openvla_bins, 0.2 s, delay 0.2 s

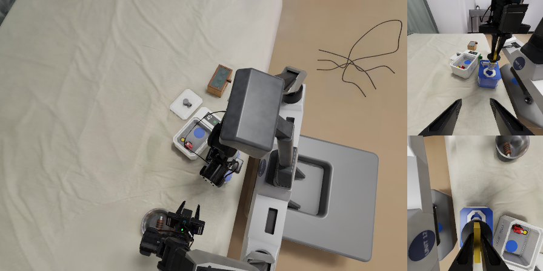R 68 106 856, -1 30 95, -93 -36 11, 8. L -43 239 798, 19 -45 87, 97 24 -8, 44. Camera 1051, 0 -29 -96

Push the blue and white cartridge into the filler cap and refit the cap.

128 128 128 128 128 128 0 128 128 128 128 128 128 119
